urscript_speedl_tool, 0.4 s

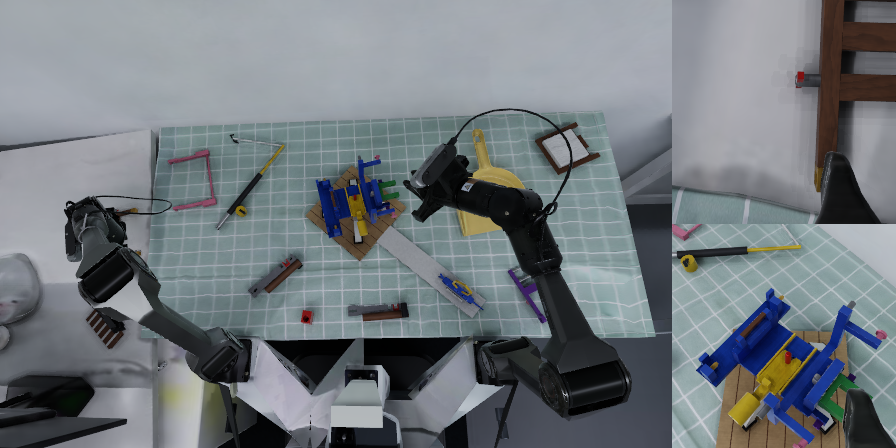R 101 756 323, -60 64 48, 62 -1 78, 19. L -618 1011 272, -20 98 -5, -21 1 98, 31. Camera 1062, -6 95 30, 100 6 0

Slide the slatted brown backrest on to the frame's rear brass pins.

speedl(in_tool([0.000, 0.000, 0.000, 0.00, 0.00, 0.00]), a=5) # right
rq_move(208) # right
speedl(in_tool([0.001, -0.027, 0.049, 0.00, 0.00, 0.00]), a=5) # left
rq_move(173) # left
